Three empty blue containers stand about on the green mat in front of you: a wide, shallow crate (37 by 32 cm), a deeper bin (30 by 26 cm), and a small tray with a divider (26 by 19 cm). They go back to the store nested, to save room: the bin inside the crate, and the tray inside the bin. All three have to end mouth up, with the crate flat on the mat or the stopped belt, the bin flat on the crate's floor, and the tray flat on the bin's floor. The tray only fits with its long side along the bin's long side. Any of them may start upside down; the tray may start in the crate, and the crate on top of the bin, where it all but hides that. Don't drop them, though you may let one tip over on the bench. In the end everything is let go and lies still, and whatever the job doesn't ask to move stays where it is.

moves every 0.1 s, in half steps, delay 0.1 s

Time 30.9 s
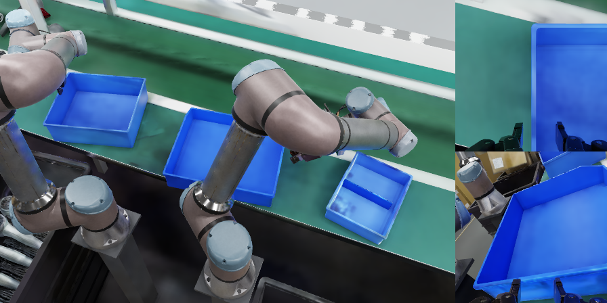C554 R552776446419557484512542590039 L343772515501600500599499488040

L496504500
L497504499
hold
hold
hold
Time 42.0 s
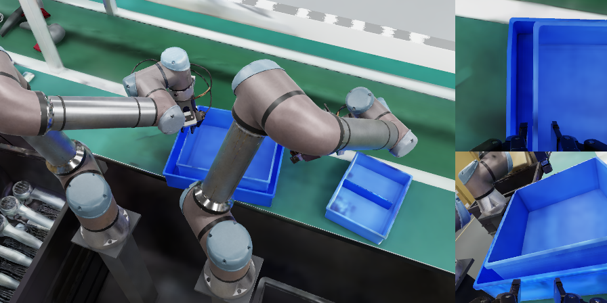C554 R552776446419557484512542590039 L467773471504600499597496477029

L500492500
hold
hold
hold
hold
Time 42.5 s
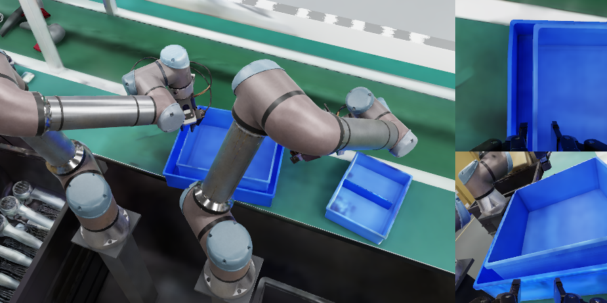C554 R552776446419557484512542590039 L467771471504600499597496477029

hold
L491504509501502502500
L465504533502508504500
L429506560503516505500
L396506583501522506500
L380506591502524508500
L392506579501522506500
L420504555500516504500
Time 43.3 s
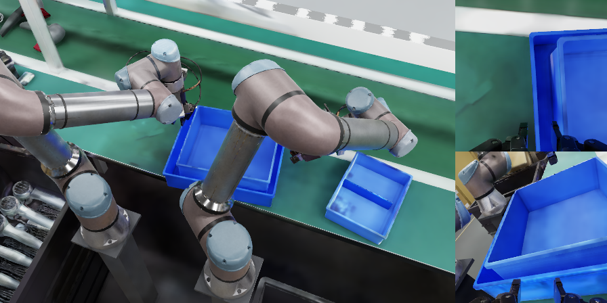C554 R552776446419557484512542590039 L457772480502600500595498469029

L449502532499510503500
L472502516
L487500509
L493500504
hold
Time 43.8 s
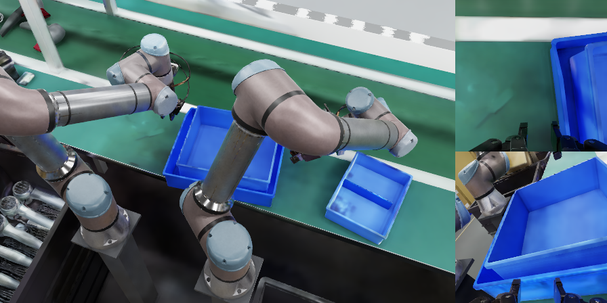C554 R552776446419557484512542590039 L449772485500600500593499464029

hold
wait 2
R508504498501500497500
R530512494503502487500
R564522486506504472500
R606532476510506453500
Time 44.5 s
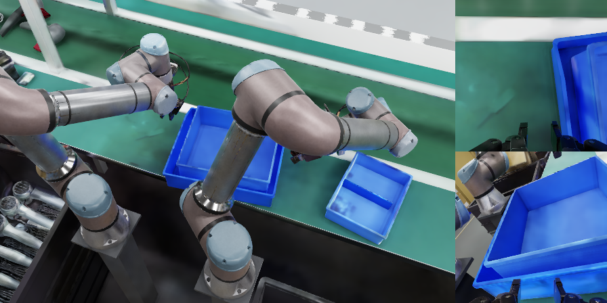C554 R553776445420558485513541590039 L448772485500600499593500464029

R649534466513510436500
R688530456512512420500
R717518443511516410500
R738500431510520403500
R743478422509524402500
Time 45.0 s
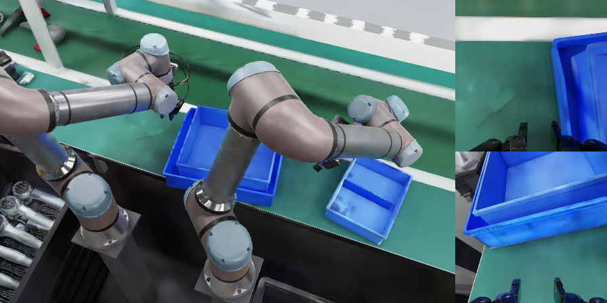C554 R576781440444582492530529591039 L449772485500600499593500464029

R734458415506526403500
R712444414503526411500
R677440421501524426500
R630448438501518444500
R583462456500512464500
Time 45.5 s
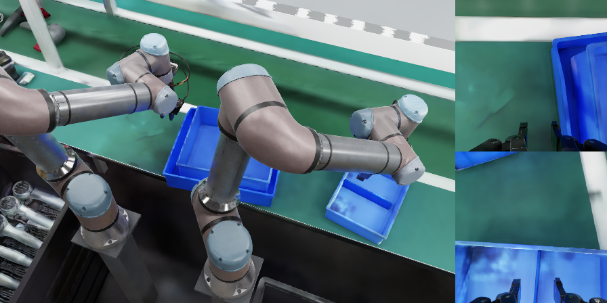C554 R609776429487599499549507587039 L449772485500600499593500464029

R547476474501508479500
R524488486499504489500
R512494492
R504498496
hold
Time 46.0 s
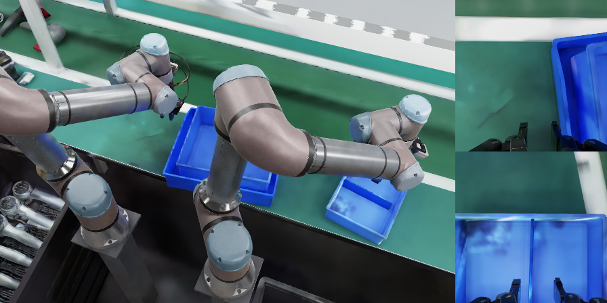C554 R617772425500600500553500585039 L449772485500600499593500464029

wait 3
R500500496
R503500487
R503500483
R503500483
R501500488
